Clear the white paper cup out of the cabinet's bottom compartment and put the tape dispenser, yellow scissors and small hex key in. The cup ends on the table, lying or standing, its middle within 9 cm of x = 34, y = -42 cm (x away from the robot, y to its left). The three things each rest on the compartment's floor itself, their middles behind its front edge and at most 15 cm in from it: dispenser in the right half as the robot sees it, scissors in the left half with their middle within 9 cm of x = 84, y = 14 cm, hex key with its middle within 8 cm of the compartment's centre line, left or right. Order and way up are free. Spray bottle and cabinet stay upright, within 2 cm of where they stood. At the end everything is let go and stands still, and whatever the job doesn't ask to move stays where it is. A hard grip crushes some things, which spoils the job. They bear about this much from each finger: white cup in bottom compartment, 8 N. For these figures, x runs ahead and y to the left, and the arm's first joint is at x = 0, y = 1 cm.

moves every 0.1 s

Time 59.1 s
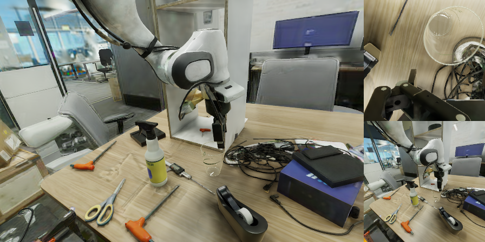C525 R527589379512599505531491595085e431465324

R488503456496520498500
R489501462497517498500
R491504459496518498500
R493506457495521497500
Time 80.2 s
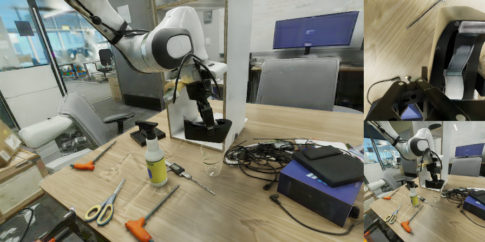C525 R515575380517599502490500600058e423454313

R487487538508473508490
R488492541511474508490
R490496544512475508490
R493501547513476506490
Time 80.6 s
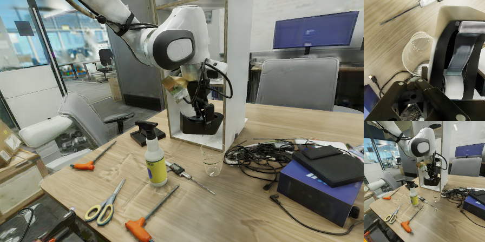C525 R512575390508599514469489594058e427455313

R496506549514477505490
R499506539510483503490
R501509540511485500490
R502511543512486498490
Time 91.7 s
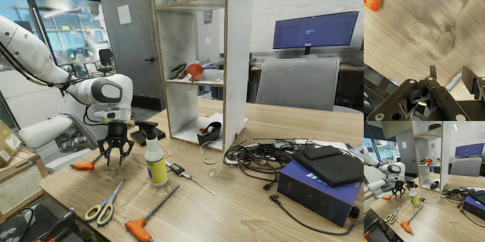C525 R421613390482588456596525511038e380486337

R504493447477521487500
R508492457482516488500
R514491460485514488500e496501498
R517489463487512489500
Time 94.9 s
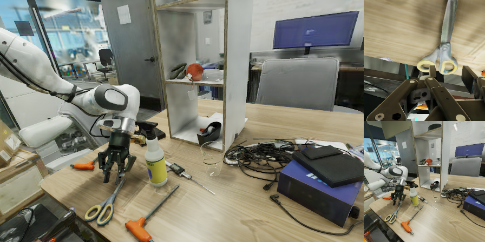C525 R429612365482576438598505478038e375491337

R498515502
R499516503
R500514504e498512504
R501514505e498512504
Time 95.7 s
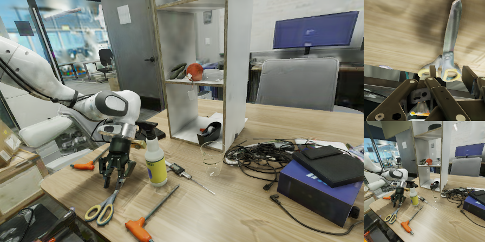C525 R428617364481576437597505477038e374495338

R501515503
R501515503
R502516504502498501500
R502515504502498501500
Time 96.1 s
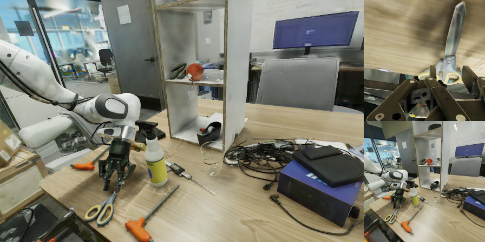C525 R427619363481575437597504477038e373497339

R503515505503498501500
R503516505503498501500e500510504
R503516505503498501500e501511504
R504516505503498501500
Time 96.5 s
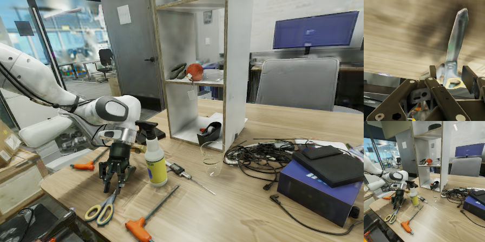C525 R427622363481575437597505476038e373499339

R504516505502497501500
R504516505502497501500
R503516506502497501500
R503517506502498501500
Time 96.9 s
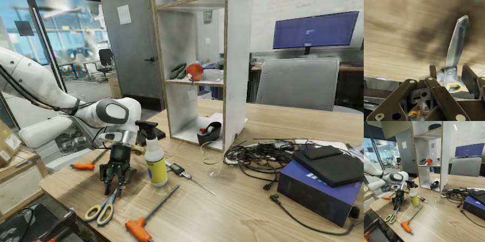C525 R427624363481575437597504476038e372501340

R503517506503498501500
R500500500500500500500
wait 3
R500499500
hold
R500499500500500500462
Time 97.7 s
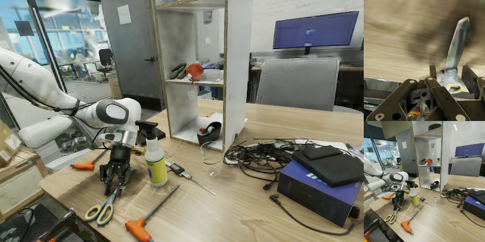C525 R427624363481575437597504476037e372501340

R500499500500500500462e499501499
R500499500500500500465e499501499
R499499500500500501474
R499499500500500501482
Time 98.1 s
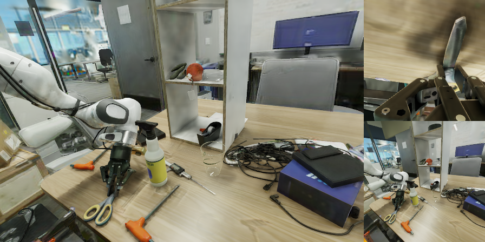C525 R428624363482575436597504476018e372501340

R499499500500500501482
R499499500500500501482
hold
hold
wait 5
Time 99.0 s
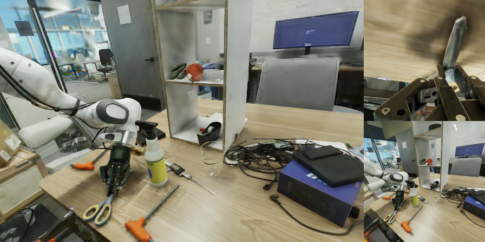C525 R427624362481575436597504476018e372501340

hold
hold
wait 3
R500491500500499500490
R500482501499498500490
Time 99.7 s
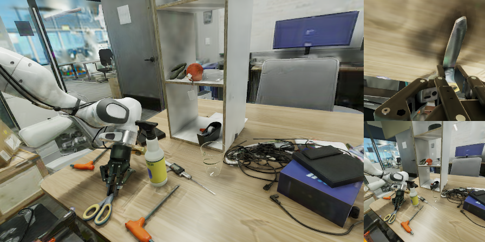C525 R427623363481575437597505476018e372501340

R499474510498492502490
R497469519497486504490
R497470531498482504490
R497473539500481504490
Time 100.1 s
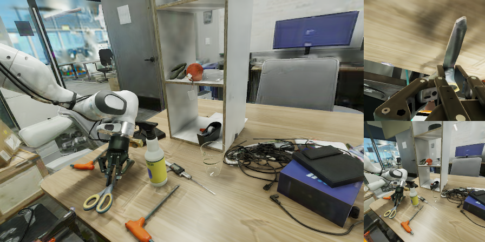C525 R427617367484574434599508485018e372500339

R498477541501481503490
R500480543503481502490
R503482545504481502490
R504484542504482502490
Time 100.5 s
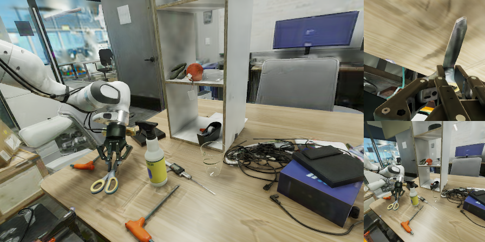C525 R425610382496576436599512507018e372499339

R506485544505482503490
R508486546507481503490e514494505
R508489540506483503490e514493505
R510491543508481503490
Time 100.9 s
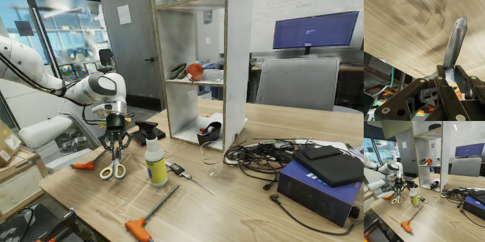C525 R426606393504580440596514524018e374499340

R510492546509479504490
R508495537508483503490
R509494536508482504490
R511494537509479504490
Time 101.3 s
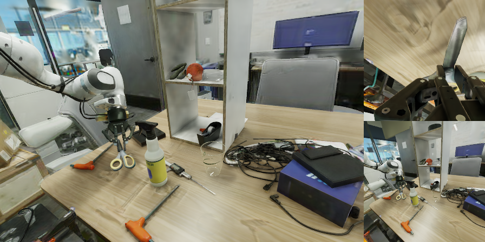C525 R428604403510584447591514540018e375498340

R515494539510476505490
R517493539511474506490
R519493536510474506490
R520492533510474507490
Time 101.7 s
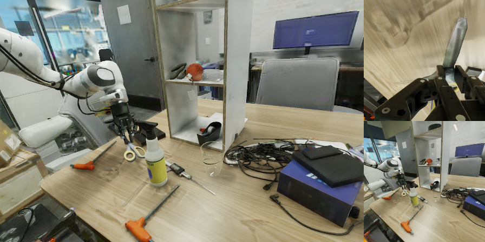C525 R435601415518590460576513564018e376496340

R522493528510473507490e516475497
R523493525509473507490
R524493521509473507490
R524493519509473507490
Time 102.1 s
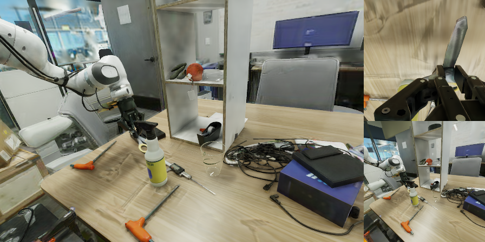C525 R443599423522594474556510582018e379492340

R525492517509472506490
R525492515509472505490
R526491514508472505490
R526491513508472505490
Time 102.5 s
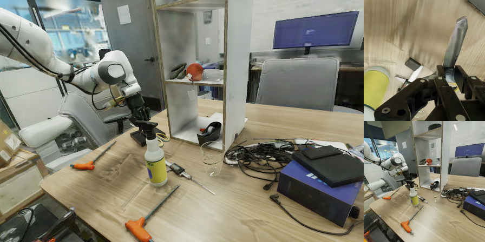C525 R453596428524596487532505595018e383487339

R528490513508471504490
R529489513508471503490
R529489512509471503490
R528489512509471502490e537471492
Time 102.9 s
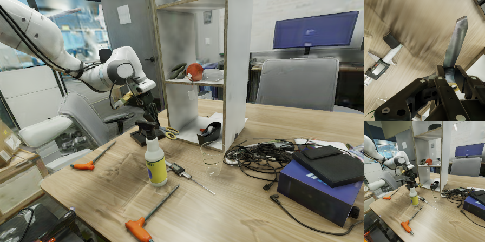C525 R463594432524597499508499600018e389483339

R527490513509471502490
R526490513509471501490
R526489513509471500490
R525490514510471499490
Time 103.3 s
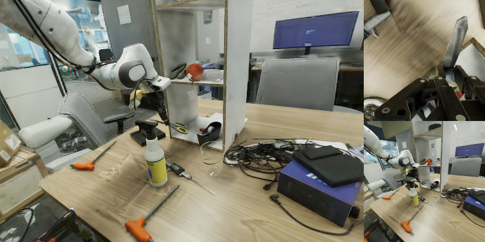C525 R475592436522597512481492598018e400479339

R524492515510471498490
R523495516511472497490
R521498517512473495490
R519501517512473494490
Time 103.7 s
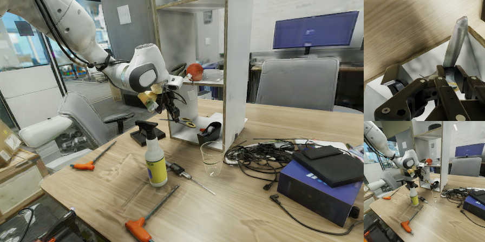C525 R486591440519594528452484586018e413476338

R517505519513474492490
R516508520513475490490
R514511524513476488490
R514515527513477486490
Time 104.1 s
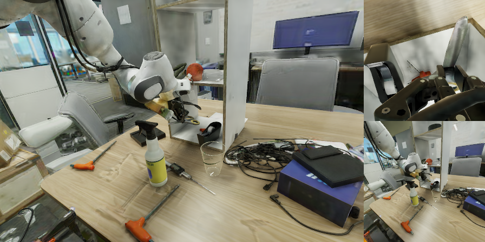C525 R491593443518589541433481572018e424477337

R514520531513480485490
R515526533513482484490
R515531535512485483490
R516533536511487483490
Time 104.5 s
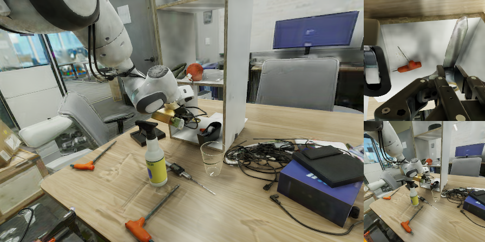C525 R495600450520581555416485553018e440486337

R515532537510489483490
R514531538510490484490
R512528537510492485490
R511524534510493487490
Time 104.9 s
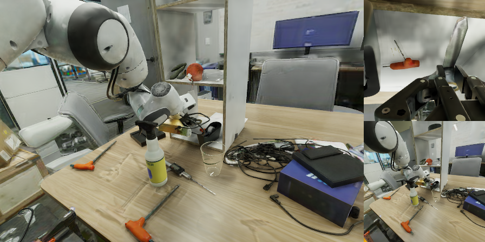C525 R498608457524575562410493543018e448498338

R509516527508496490490
R508512525508497491490
R507509523507498492490
R504506521506498493490
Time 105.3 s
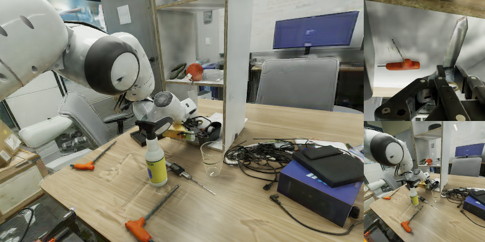C525 R501614462526570566408498539018e451509340

R503506518505499495490
R502506517505499496490
R501506516504500496490
R499507514504500497490
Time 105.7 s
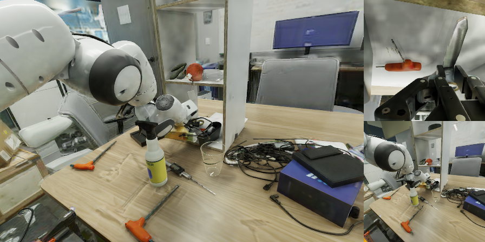C525 R502616464527569567408499538018e451514340

R498508512503500497490
R496508510503499497490
R496507509503499497490
R496505509503499497490
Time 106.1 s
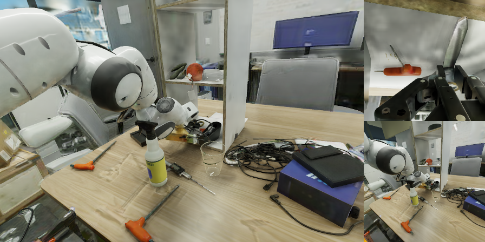C525 R503618465527568568408499538018e451517341

R496502508503500497490
R496501508503500497490
R495501507502500498490
R495501507502500498490
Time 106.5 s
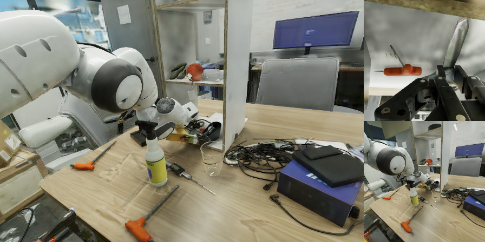C525 R503618465528568568408499538018e451518341

R495501507502500498490
R495501506502500498490
R497501504
R499502502
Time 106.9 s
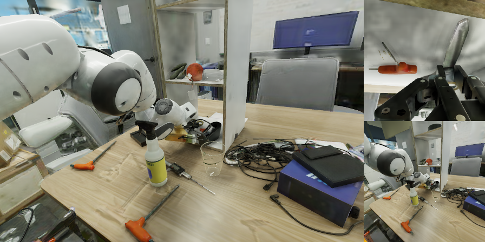C525 R502618467529567569407501538018e450519342

hold
hold
hold
hold
hold
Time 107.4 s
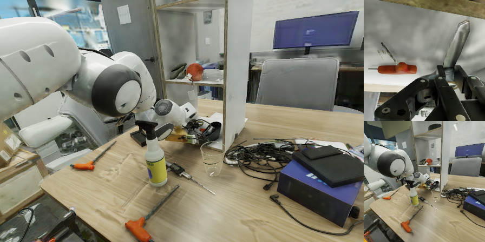C525 R502618467529566569407501538018e450520342

R500501499500500500514
R500500499500500500513
R500500499500500500513
R500499499500500500506
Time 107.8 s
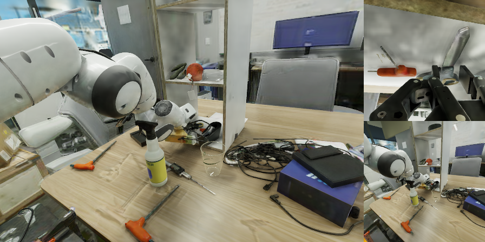C525 R502619467529566569407501538031e450520342

R501497500
R501496500
R501496500
R501497500
R500498500
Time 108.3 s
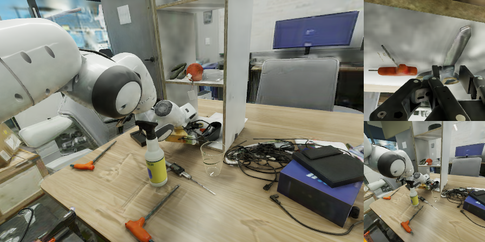C525 R502619467529566569407501538031e450520342

R499498499
hold
R495494491498503501500
R491489482497506502500
R484484470493509503500
R478479460490512504500
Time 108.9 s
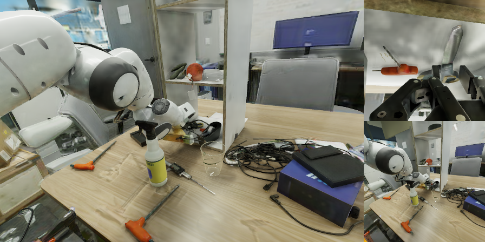C525 R500617464531568567410500543031e447516343

R480479462490510503500
R478476460490510503500
R479479458490509504500
R481483456489508505500
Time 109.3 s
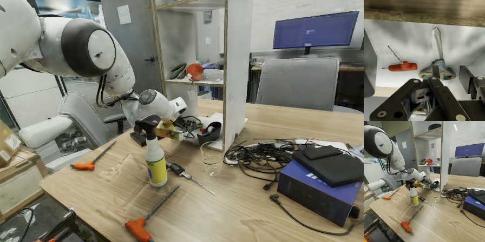C525 R495611458536572560413501550031e438504345

R483486461490507506500
R484487466492505505500
R485488471493504505500
R486491474494503505500
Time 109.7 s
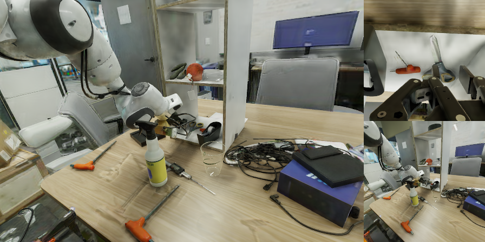C525 R491607451537577553416502555031e428494345

R488492478495503504500
R489493481496502504500
R489493483496502504500
R489494484496502504500
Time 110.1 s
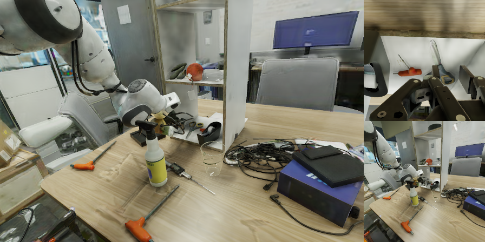C525 R489606448536578551417502556031e424491344

R489493485496502504500
R490494487497501503500
R492495489498501503500
R494497491498501503500
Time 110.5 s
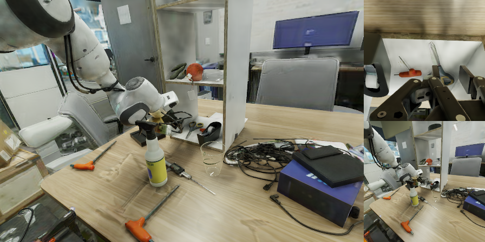C525 R487605446536579549417503556031e421488344

R496497492499501503500
R496498493499501503500
R495498493499501503500
R495497495
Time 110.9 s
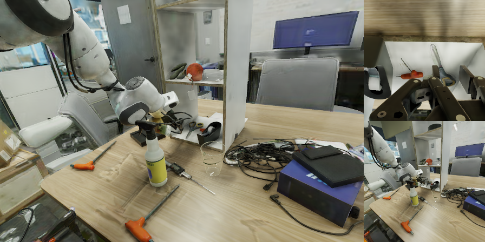C525 R487605445535580548418501558031e421487343

R496497497
R497498498
hold
hold
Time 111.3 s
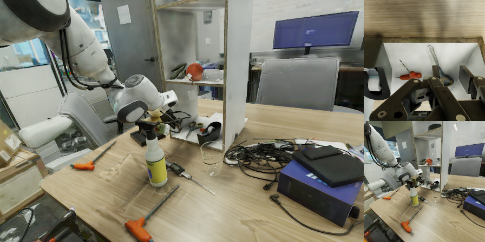C525 R485604444534581548418500558031e420486343

R502502500
R502501501
R502501502
R501501502
